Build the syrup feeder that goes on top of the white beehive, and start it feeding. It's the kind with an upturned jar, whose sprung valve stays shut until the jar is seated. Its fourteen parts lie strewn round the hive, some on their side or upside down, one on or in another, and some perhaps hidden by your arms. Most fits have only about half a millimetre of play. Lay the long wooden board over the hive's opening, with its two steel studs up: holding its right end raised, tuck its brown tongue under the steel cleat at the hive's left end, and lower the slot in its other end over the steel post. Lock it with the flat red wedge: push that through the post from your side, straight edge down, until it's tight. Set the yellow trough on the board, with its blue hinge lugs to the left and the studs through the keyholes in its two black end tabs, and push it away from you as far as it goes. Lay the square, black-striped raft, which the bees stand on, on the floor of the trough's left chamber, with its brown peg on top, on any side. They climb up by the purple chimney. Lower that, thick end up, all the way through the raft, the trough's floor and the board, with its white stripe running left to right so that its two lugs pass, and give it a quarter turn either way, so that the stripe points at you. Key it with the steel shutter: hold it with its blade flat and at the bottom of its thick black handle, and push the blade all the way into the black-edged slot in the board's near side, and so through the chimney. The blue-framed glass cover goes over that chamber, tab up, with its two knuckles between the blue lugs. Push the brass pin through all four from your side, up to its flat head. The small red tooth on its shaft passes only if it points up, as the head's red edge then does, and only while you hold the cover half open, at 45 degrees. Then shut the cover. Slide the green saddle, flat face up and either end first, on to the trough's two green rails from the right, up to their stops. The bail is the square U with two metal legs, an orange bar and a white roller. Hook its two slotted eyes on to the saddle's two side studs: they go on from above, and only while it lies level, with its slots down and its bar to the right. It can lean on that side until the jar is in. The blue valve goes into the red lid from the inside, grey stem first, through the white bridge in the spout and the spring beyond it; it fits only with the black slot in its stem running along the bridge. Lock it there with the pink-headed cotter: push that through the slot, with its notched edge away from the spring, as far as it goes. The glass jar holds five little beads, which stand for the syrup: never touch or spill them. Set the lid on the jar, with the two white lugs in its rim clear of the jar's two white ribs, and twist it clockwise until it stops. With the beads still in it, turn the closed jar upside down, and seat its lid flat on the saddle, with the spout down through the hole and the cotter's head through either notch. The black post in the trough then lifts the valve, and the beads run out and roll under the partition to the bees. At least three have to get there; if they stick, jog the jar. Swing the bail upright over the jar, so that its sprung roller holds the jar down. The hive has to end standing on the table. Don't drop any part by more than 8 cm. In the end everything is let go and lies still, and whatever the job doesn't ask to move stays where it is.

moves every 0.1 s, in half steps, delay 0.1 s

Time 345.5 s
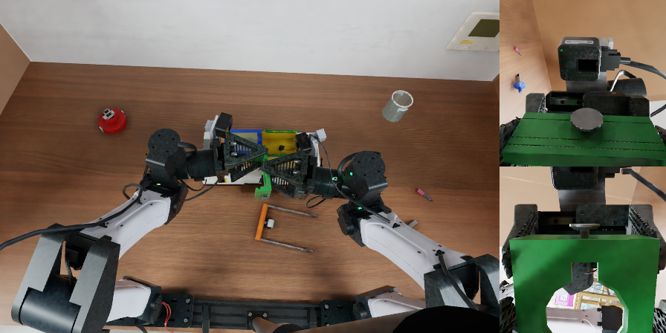C563 R511645322401498514501599517082 L512644331599498511499402483076

R500500498500500500460
R500500500500500500460
R500500500500500500460
hold
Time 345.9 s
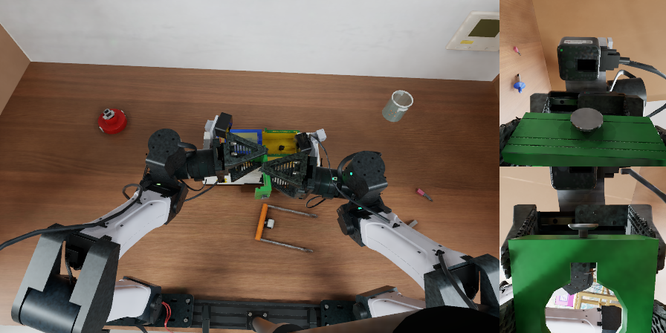C563 R511646322401498514501599517076 L512644331599498511499402483076

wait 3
L500500500500500500514
L500500500500500500514
L500500500500500500513
hold
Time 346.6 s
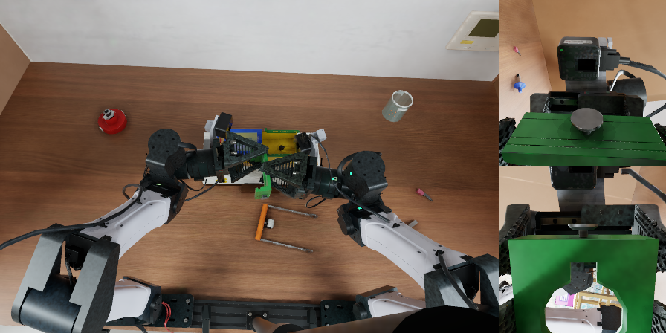C563 R511646322401498514501599517076 L512644331599498511499402483088

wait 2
L494500498
L486500499
L480500497
L476498496
L470494496
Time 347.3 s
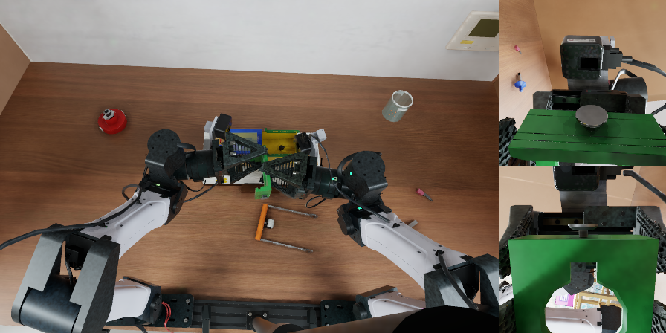C563 R511646322401498514501599517076 L511645330599498511500401483089

L465490492
L449492492510502501500
L433494493514504503500
R517500513501502486490 L448500502529510510500
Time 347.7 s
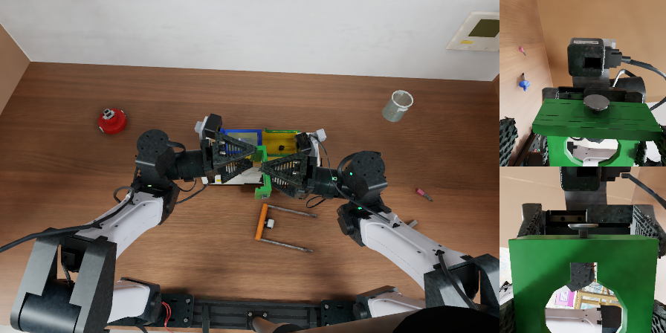C563 R511646322401499514501599517076 L505645331599498512501401483089

R534502528500506470490 L468506506539516515500
R546482533517504461490 L485492515563520517500
R551458538541500461490 L486474531585520516500
R549462543551496458490 L487476537597520515500
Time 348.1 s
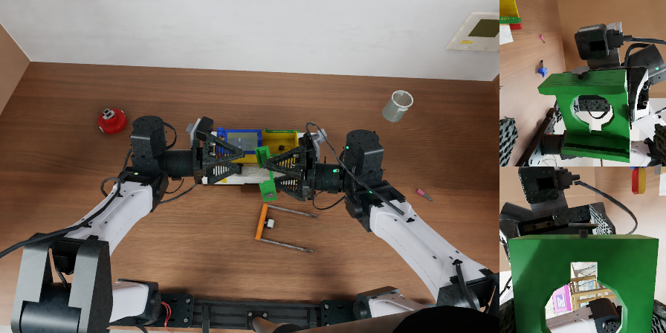C563 R515652325404522515521598493076 L500652332599509506509401487089

R550478549549496456490 L487478543605520512500
R550500555541498453490 L487480547607520512500
R552510556533500452490 L488484551605520512500
R552514556526500450490 L488490553601518515500
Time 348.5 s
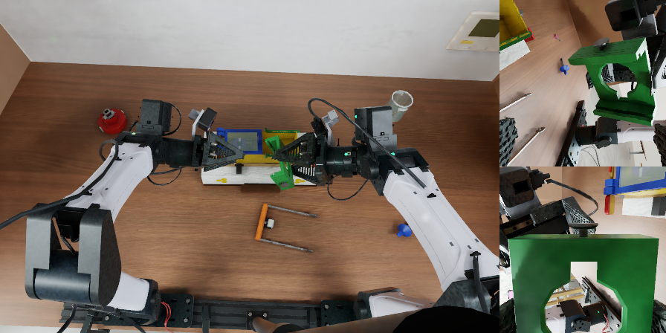C563 R522650330410540516541591502076 L499653335599516499515408465089

R554516558522502450490 L486494553595516515500
R556522556518502449490 L484498551586514518500
R558526554514504449490 L484502549578514518500
R558530554512506447490 L486504549572514519500
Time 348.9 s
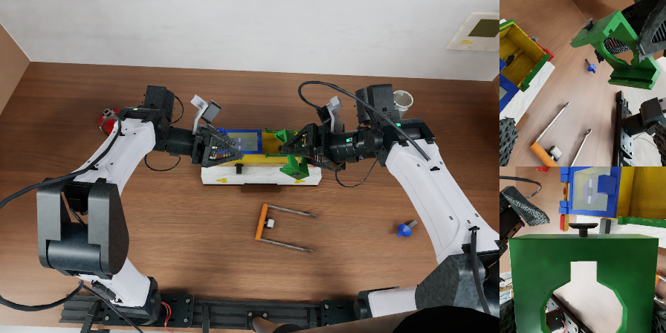C563 R530654338426564519566574508076 L498655341596527497517432428089

R560532552508506447490 L486506549568514519500
R560534550506508447490 L486504549564514519500
R560536550504508448490 L487504547562514520500
R562538548504510448490 L487504547560514520500
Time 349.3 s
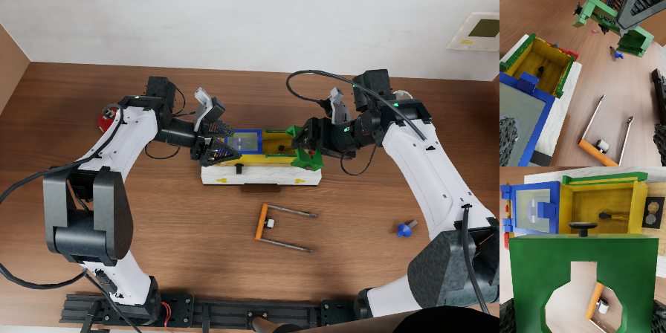C563 R538660346447581523584553507076 L497658347593537499516458411089

R560540548502508448490 L487506547560514520500
R559542544502508446490 L488506549558514520500
R557542544502508448490 L488504549558512520500
R544526531501506462490 L489498539543508513500
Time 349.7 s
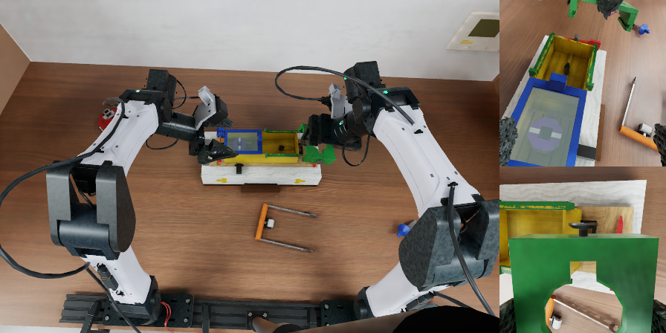C563 R546666352468592524595532505076 L496661352589546503513481403089

R538524527502506466490 L492490527527506506500
R534520526502506470490 L495486520516502503500
R530522526502506472490 L497482518512500499500
R528522524502506476490 L497482516508500497500
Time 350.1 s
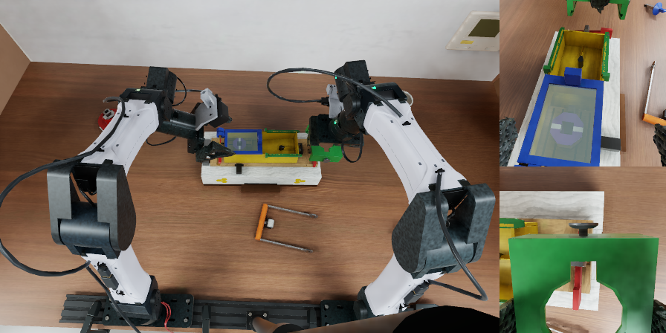C563 R552672356489596524599511503076 L495663355586551507509497400089

R519510519503504484490 L499482514506500498500
R505502516503504490490 L499484514506500498500
R493498515504504494490 L498490506
R485500511504504494490 L500496502
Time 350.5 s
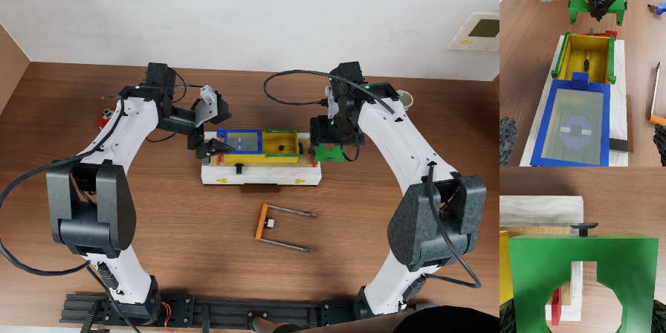C563 R554675358497597524600502502076 L495661356586551508509501400089

R483502509502504496490
R485502509502506496490
R487500511502508498490
R493500509502508498490
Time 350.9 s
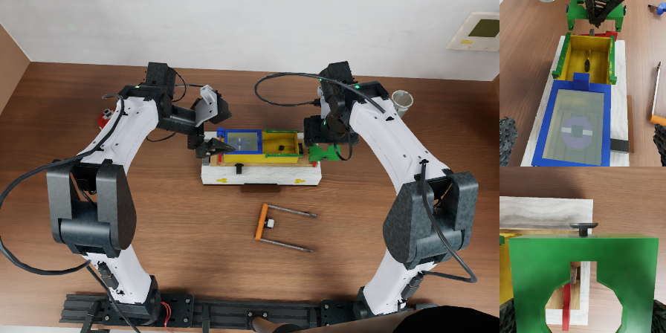C563 R552675359500597524600499503076 L495661356586551508509501400089

R498498506502508500490
R500498506502506500490
R500498506502506500490
R500498504502506500490
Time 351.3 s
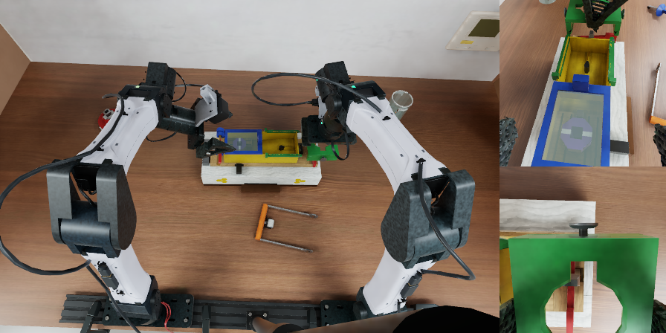C563 R551676359501597524600498503076 L495661356586550508509501400089

R500498504502506502490
R500498504
R498498504
R500498504
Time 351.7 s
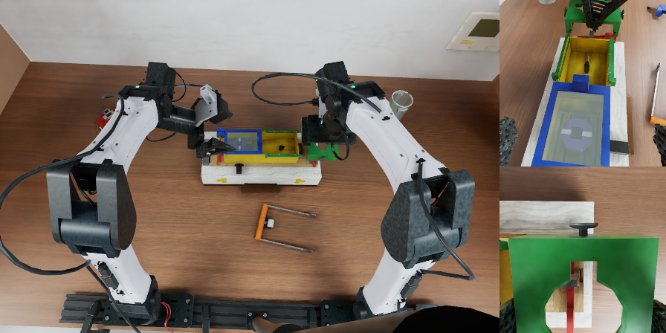C563 R551675359501597525600498501076 L495661356586550508509501400089

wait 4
R496500500
R494500500
R492502501
R490502499498498502490
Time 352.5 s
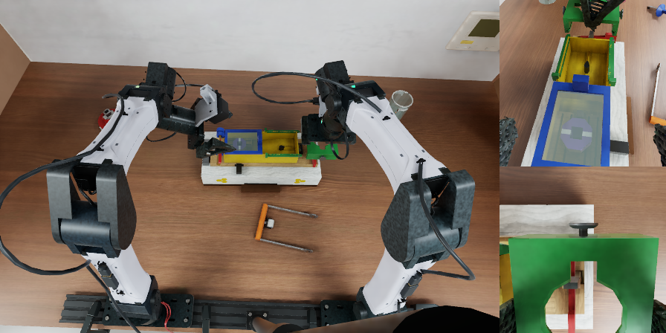C563 R551675360501597526600499500076 L495661356586550508509501400089

R488504499
R488504497
R488504495
R490502495
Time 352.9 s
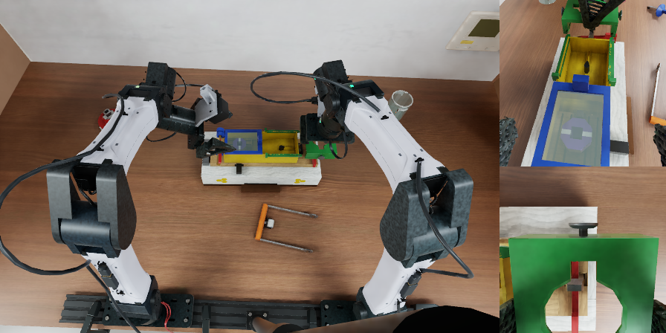C563 R550675360501597526600499500076 L495661356586550508509501400089

R494502496
R494502496
R494504496
R494504496
R496504496
R496502496
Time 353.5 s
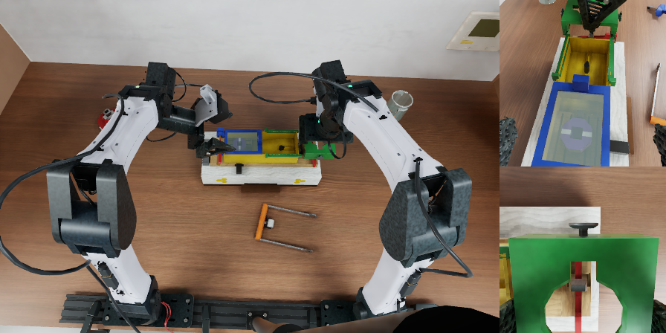C563 R549675360501597526600499500076 L495661356586550508509501400089

R498500496
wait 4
R498500500
R498500500
R496498500
R496498500
R494500500500500502490
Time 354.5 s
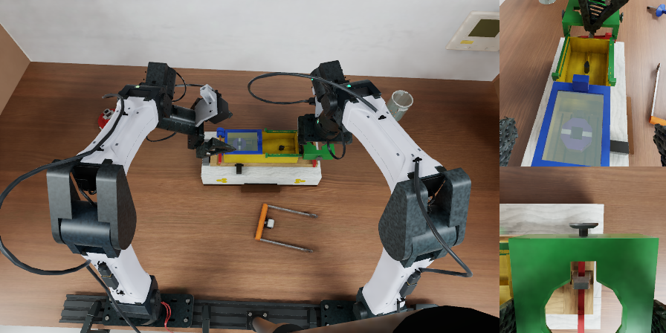C563 R548675360500597525600499501076 L495661356586550508509501400089

R494502500
R492502501
R490502503500500504490
R488502503
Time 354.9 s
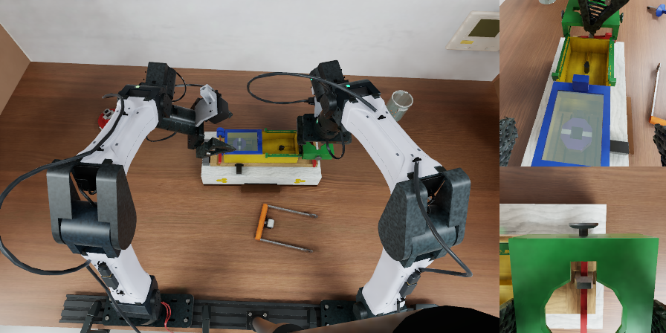C563 R548675360500597525600500501076 L495661356586550508509501400089

R488500503
R486500503502498504490
R484500503
R482500503502498506490
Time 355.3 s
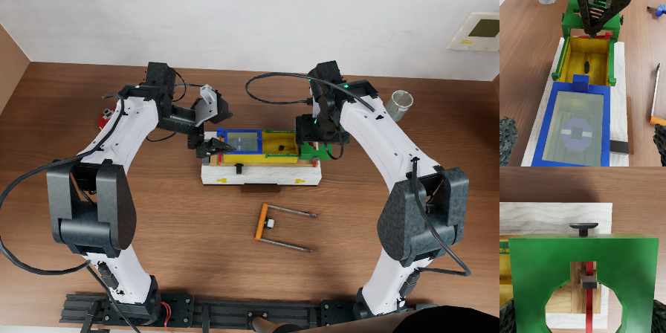C563 R547676359499597524600501501076 L495661356586550508509501400089

R480500503502498506490
R480500503500498506490
R482500503500498506490
R482500503502496506490
R484500501500496506490
R484500501500496506490
R486500501500498506490
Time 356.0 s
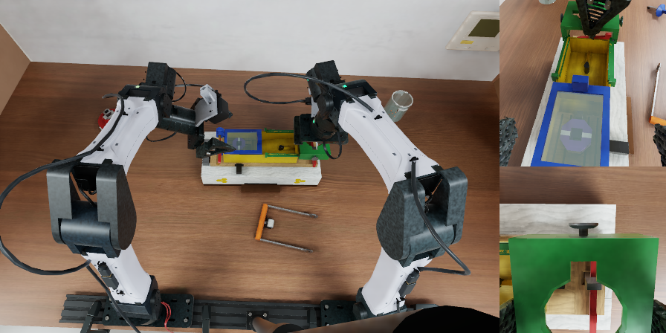C563 R546676360499597525600501501076 L495661356586550508509501400089

R490500501
R490500501
R492500501
hold
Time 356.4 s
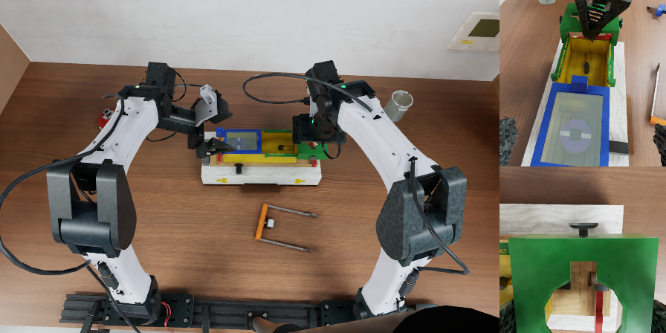C563 R544676360497597525600503502076 L495661356586550508509501400089

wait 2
R496500500
R490500499500498502490
R486498499
R482498499
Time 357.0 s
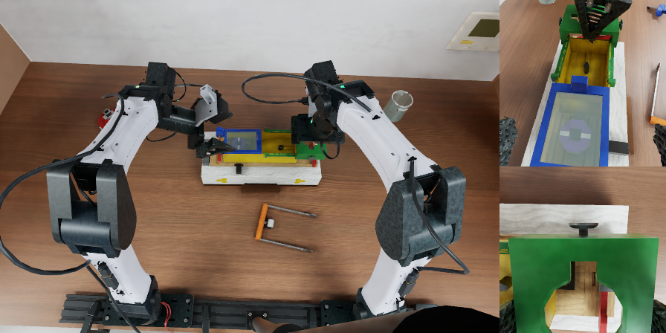C563 R543676360496597525600504502076 L495661356586550508509501400089

R478500500
R474498500
R470498500500498504490
R468500498
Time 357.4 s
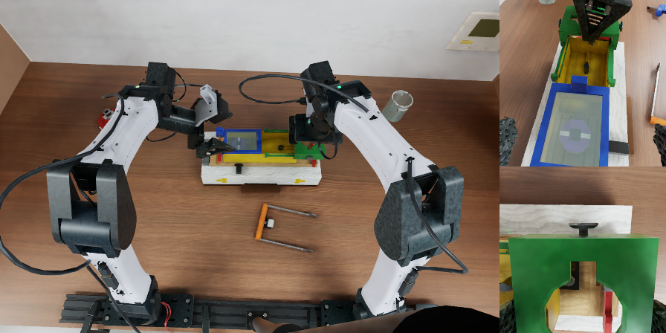C563 R542676360497597525600503502076 L495661356586550508509501400089

R472500498500498506490
R468500498498496506490
R464500499498496506490
R464498501498496506490
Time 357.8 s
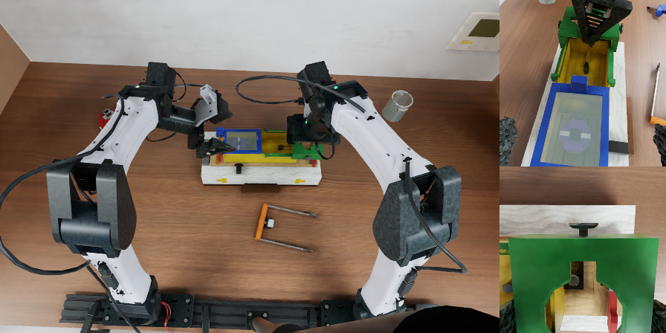C563 R541676360498597526600502501076 L495661356586550508509501400089

R468500500499496508490
R474500500499496508490
R476500500499496508490
R476500500499496508490
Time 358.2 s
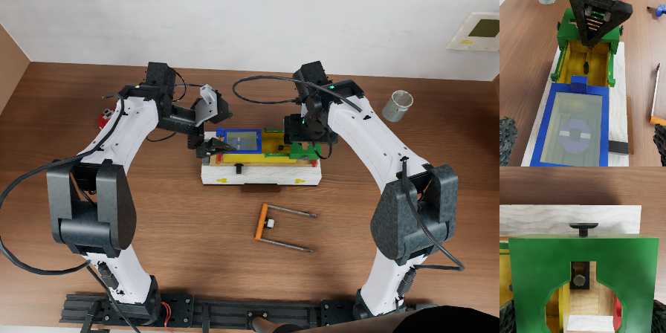C563 R540676360498597525600502501076 L495661356586550508509501400089

R476500500499496508490
R478500500499496508490
R478500500499496508490
R478500500499496508490
R480500499499496508490
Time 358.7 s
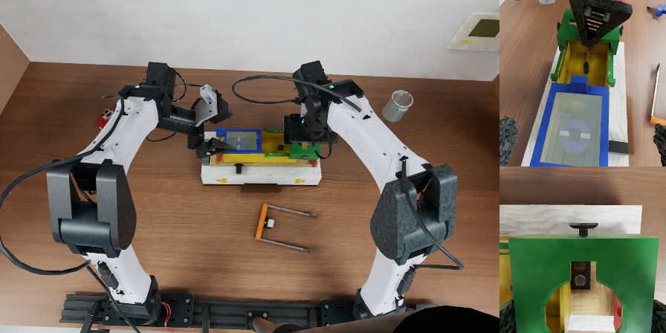C563 R540676360498597525600502501076 L495661356586550508509501400089

R480500499501496508490
R480500499501496508490
R480500497499496508490
R480500497499496508490
R480500499501496508490
R482500499501496508490
R482500499499496508490
R482500499498496506490
R480500499501496508490
R482500499501496508514
R482500497501496508505
R482500497500496506500
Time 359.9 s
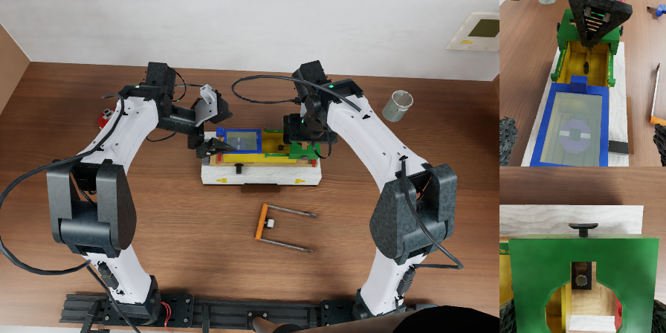C563 R538675360496597525600503501081 L495661356586550508509501400089

R498502496
R512504497
R532506500499504488500
R540506503499506486500
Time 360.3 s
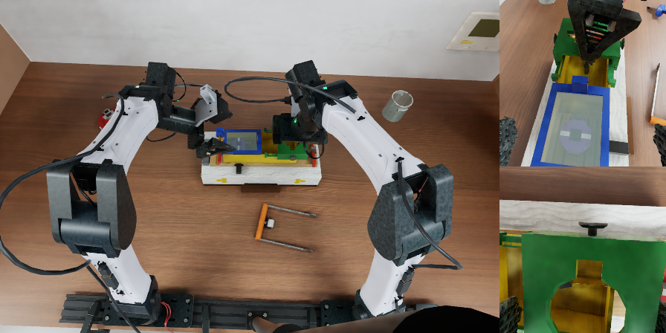C563 R531675359487596525599512506081 L495661356586550508509501400089

R546504503501510480500
R546504503500512476500
R535502508502510478500
R527500508505510480500
